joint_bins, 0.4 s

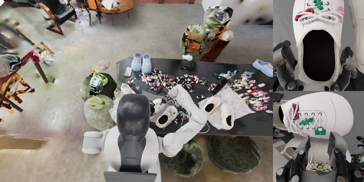R joints 0 -37 -7 -74 11 -26 69, 460 -270 112, -4 39 -92, 69 -66 -31, 39. L joints 66 -94 -36 -88 81 10 -51, 395 -165 60, 53 -52 -67, -70 -72 0, 99. Camera -152 -37 1364, 51 2 -86, 3 -100 0

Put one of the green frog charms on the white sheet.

122 124 126 131 123 128 119 85 128 128 128 128 128 128 128 125
